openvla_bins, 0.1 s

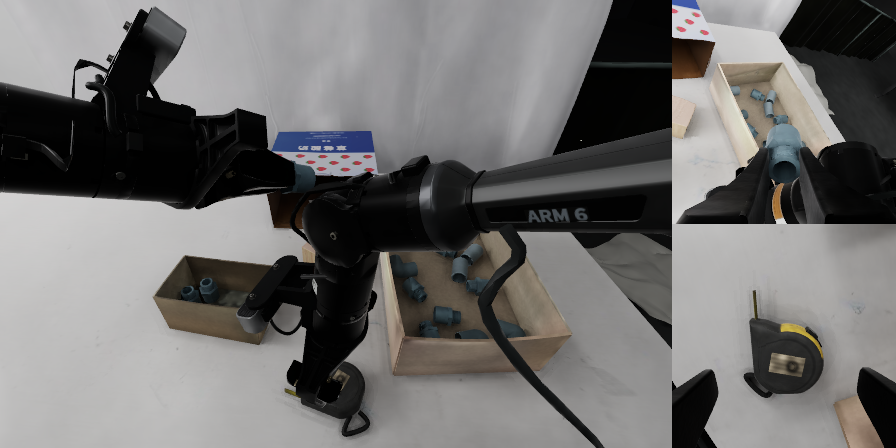R -5 164 423, -8 77 64, 37 -57 73, 96. L -57 -43 303, 70 2 71, 71 -13 -69, 19. Camera 482, -1 -77 -63

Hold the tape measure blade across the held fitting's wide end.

128 128 128 127 128 128 246 128 128 128 128 128 128 0
